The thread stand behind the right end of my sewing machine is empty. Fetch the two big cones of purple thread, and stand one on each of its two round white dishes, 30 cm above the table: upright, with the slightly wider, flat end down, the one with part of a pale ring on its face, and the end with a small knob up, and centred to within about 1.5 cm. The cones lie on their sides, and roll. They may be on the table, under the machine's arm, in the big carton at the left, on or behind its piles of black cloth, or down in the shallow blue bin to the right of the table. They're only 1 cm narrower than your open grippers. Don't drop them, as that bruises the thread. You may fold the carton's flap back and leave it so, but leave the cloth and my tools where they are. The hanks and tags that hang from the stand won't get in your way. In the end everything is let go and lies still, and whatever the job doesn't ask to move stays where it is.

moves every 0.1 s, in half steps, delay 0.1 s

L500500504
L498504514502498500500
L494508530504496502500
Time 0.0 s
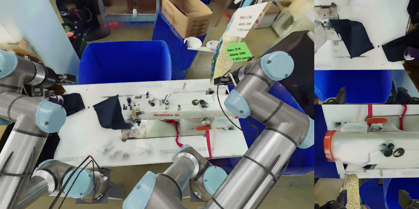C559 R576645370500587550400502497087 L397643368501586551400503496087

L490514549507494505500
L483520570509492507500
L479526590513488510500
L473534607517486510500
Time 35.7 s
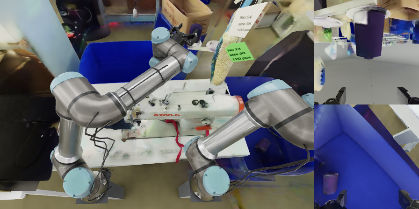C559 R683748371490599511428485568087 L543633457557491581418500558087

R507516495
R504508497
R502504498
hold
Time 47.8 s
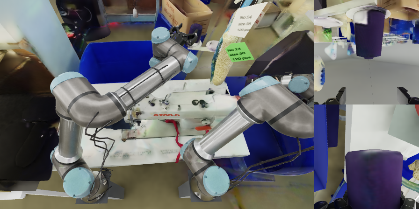C559 R647705422439563549422440480074 L543633457557491581418500558087

R392390511524488505490
R380380509526488505490
R368370508527488507490
R397398505522490505490
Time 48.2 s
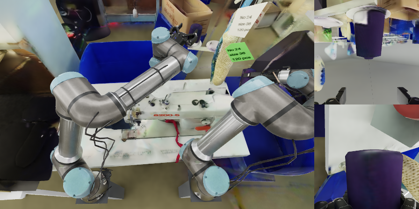C559 R634692423436557551425441471074 L543633457557491581418500558087

R393396503524490505490
R389394500524490505490
R377384499527490507490
R366374494529490508490
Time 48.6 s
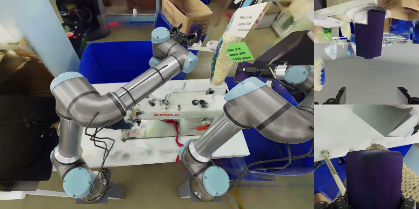C559 R621680424432550554427443462074 L543633457557491581418500558087

R394402495524492505490
R390400490524492505490
R393402489524494505490
R385398486526494505490
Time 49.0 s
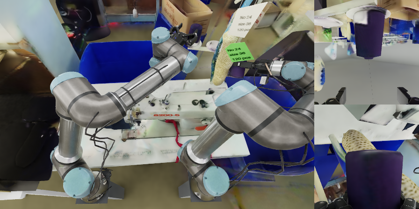C559 R607667424429543556430446453074 L543633457557491581418500558087

R391404485524494505490
R397412485522494505490
R425436489516496504490
R451458492510498503490
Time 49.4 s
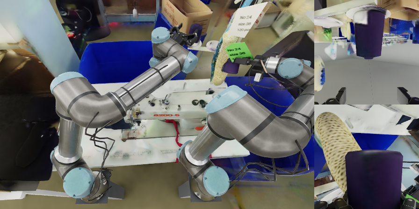C559 R595655422427536558433449446073 L543633457557491581418500558087

R470476494506500501490
R484488496
R490492497
R494496499
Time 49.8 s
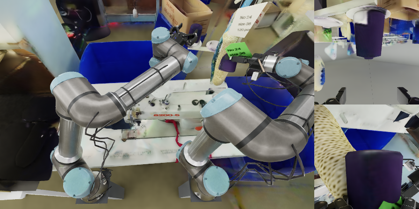C559 R590652421426533559433450444073 L543633457557491581418500558087

R496496500
hold
hold
hold
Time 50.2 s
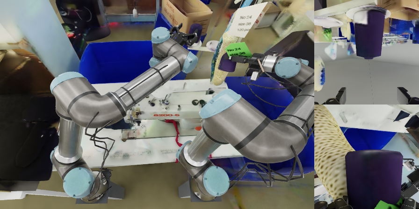C559 R590651421426533559433451444073 L543633457557491581418500558087

hold
R500498502502498502490
R493490509506498503490
R483478522515498508490
R471464537523500511490
R461448552533502514490
R456434565542506517490
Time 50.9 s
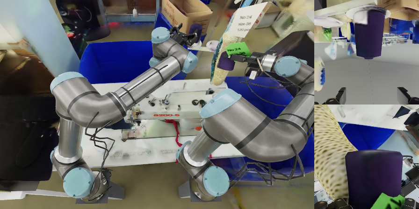C559 R588649423425528560435452441073 L543633457557491581418500558087

R454422579548510520490
R457414589554516521490
R465414601554524519490
R475418608554534517490
